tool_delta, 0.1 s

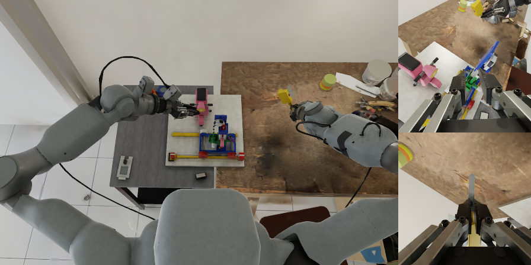R 364 1066 581, -4 79 61, -81 33 -48, 8. L -24 946 501, 75 63 19, 49 -33 -81, 19. Camera 1229, -1 91 40, 100 1 0

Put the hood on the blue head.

R479532461489491525492 L503487499500496501501
